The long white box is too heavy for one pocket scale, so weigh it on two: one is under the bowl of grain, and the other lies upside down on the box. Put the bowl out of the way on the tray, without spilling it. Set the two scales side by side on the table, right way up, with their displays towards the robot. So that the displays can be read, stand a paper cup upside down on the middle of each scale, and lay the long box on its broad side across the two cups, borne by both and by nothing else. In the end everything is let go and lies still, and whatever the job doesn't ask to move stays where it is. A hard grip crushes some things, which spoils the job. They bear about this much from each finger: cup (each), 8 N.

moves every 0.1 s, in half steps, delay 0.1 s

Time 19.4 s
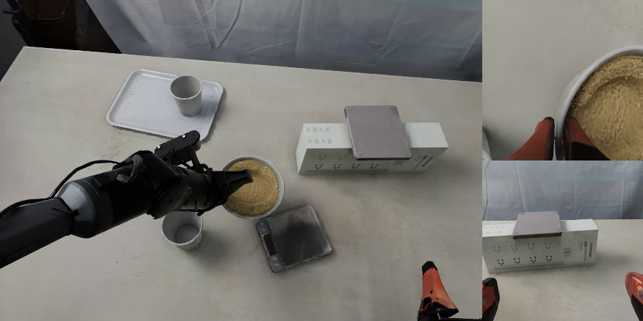C559 R574611274508520598600500492100 L487637315529589534591463517005

L443504540498492500496
L429506545498492500496
L446508533496494499496
R495508505494496501484 L446508531496494499496
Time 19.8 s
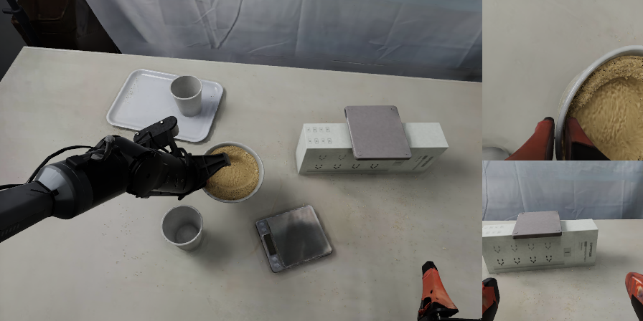C559 R574611274508520598600500492100 L480636321528589536591463520005

R489516511486494500484 L440508536496492499496
R486520514482492500492 L431510543496490501496
R489508511488494500500 L448510531494492501496
R488502514490492499483 L450512531494494499496
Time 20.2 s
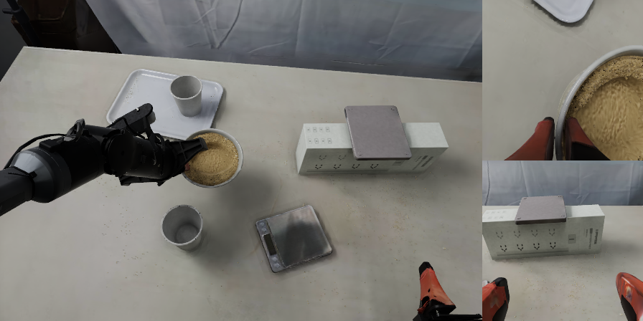C559 R572615275504530595600500495085 L469636329527588539590462523005

R484504516488490500483 L444512534492494499496
R482508516486490500492 L433512541492492499496
R486502514492492499500 L450510531494492499496
R486504514492492499500 L452510530494494497496
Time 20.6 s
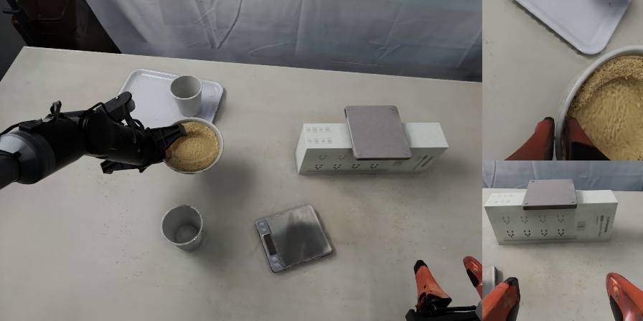C559 R570618277500537593600500500068 L460636335525588539589463526005

R482506514490490499500 L446512533494494497496
R476510517488488498500 L437512540492492497496
R482504514492490499500 L451510529494494497496
R482504514492490499483 L453510528494494497496
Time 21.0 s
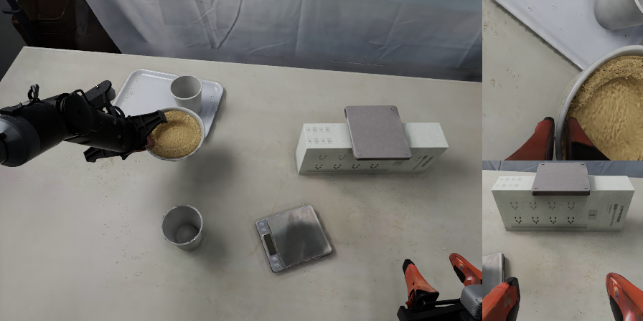C559 R567621278495545589600500506068 L451636342524588541588463529005

R478506515490490497483 L448510533494494497496
R474510517488488498492 L439512540491492495496
R482506514494490497500 L453510528491492495496
R479506513494490497483 L455510530493494495496
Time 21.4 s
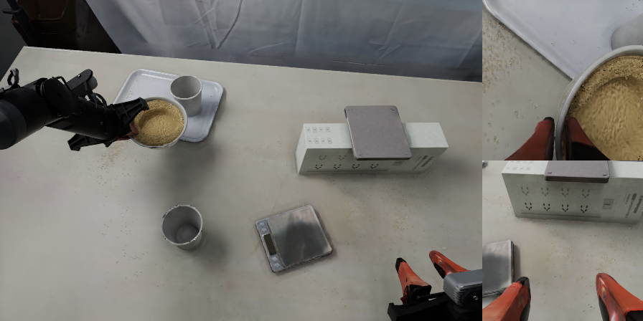C559 R563624280490553584599499513052 L440636350521588542587463533005

R476510513492488497483 L452510536493494495496
R472516516487486496492 L445512545493494495496
R468518516487486496500 L447510557493490493496
R466518515487484496500 L456508564493490493496
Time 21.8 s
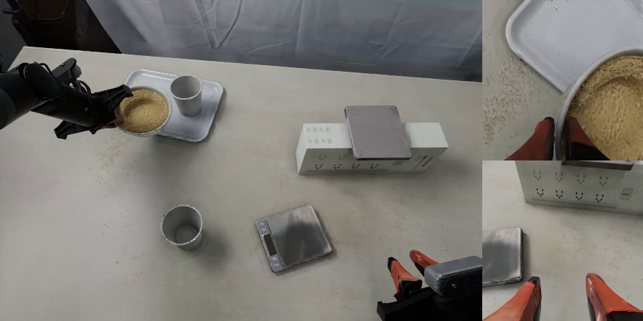C559 R559628281485560578598499520035 L432637359520588543586463536005

R466518515487484496500 L466508565493492495496
R463522513487484494483 L472510566493490495496
R461526513487482494483 L477514570491490495496
R465522511489484495492 L483514557491490495496
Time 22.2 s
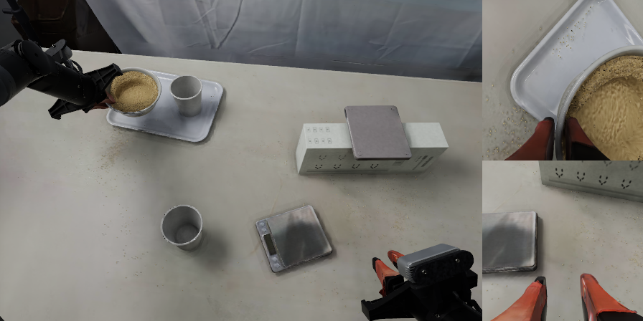C559 R554633281480567571596499528023 L427637371519588544584463539005

R459528509487482494500 L487522542491492495496
R453534508485480492500 L490532530493496495496
R450540506483478492487 L494540515493498495496
R454538506485480492487 L494542503493498495496
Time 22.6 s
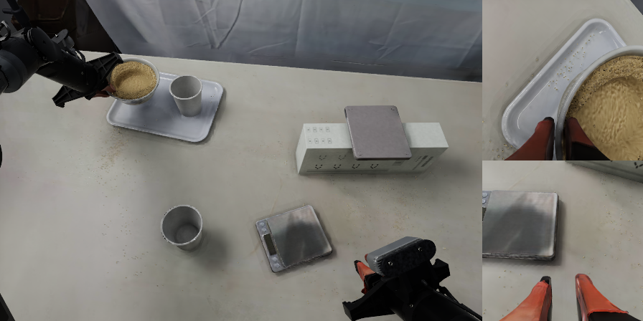C559 R547640281476576560592498540010 L425641380517589543583463542005

R460532505489484493500 L498536496495498495496
R468528504491488495500 L498528498
R474520503496490497505 L500524498
R478516505496492497505 L500522498497498494496
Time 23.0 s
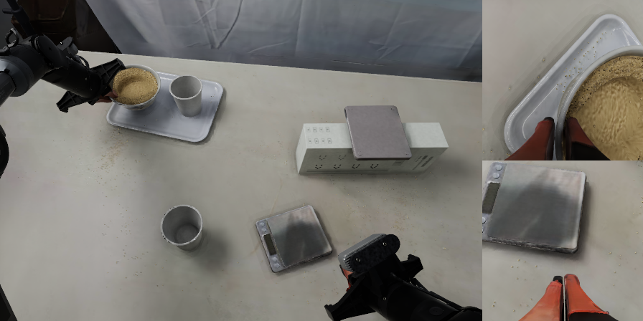C559 R542646281475582551588498547002 L424645380517589542583464543005

R480512505498492496500 L499522496497498494496
R482510504498492496500 L499520494495498495496
R484510504498494498500 L499520494497498494496
R484512504498494498500 L501520494497498494496
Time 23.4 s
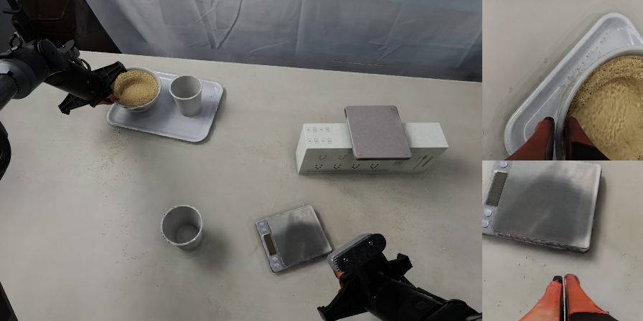C559 R540648280475584548587498550002 L424647380517589542583464543005

R484510504498494498500 L499518496497498494496
R489504506 L499514496495498495496
R491500507 L501512496495498495496
R495498507 L501510496497498494496
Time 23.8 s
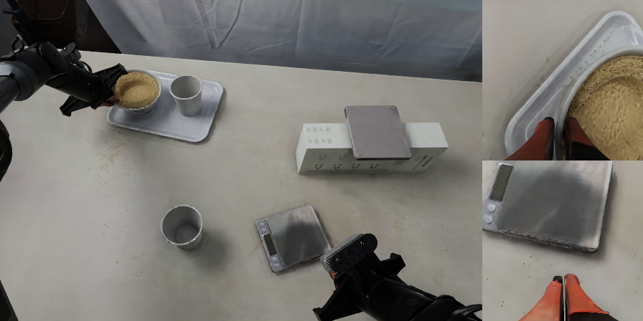C559 R538650280475585546586498552002 L424648380517589542583464543005

R495498505 L501510494497498494496
R495498505 L501510494497498494496
R495498505 L499508494498498496496
R497498504 L499508496
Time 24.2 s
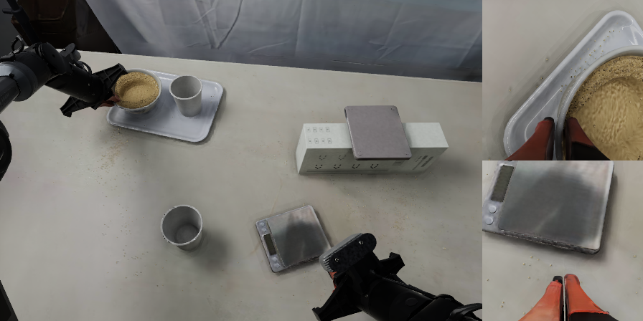C559 R538650280475585546585498552002 L424648380518589542582462544005

R499498504 L499506496
L499506496
L499506496
L499504496
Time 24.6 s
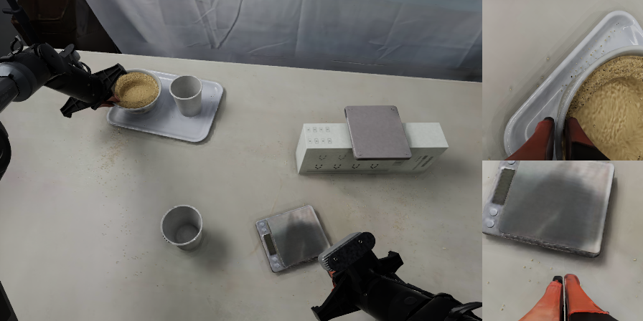C559 R538650281474585546585497552002 L424648380519589542581462544005

L502504498
L502504498
L500504498
L500504498
L500504498
L500504498
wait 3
L500502498498500500526
L500502498498500500526
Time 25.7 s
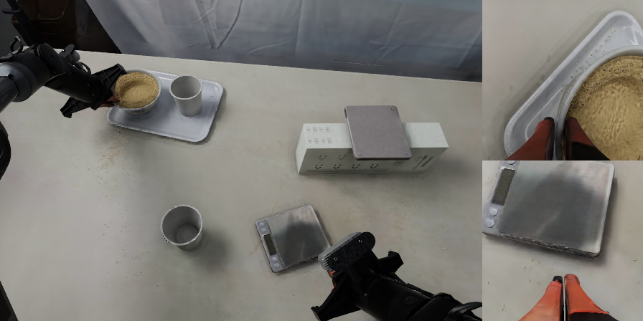C559 R538650281474585546585497552002 L424648380519589542581462544013

L502502498498500500517
hold
hold
hold
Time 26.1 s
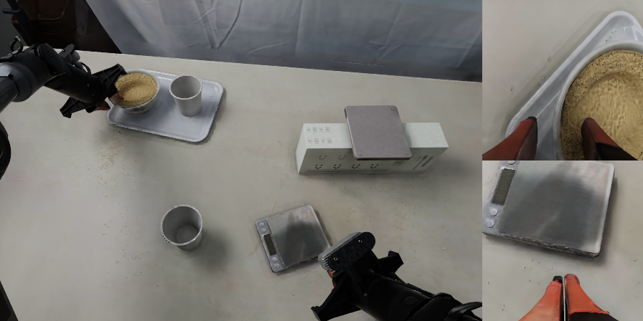C559 R538650281474585546585497552002 L424648380518589542581462544030

hold
L497466478498502498486
L494432456496504499486
L521438443497512504493
L543462442499516510500
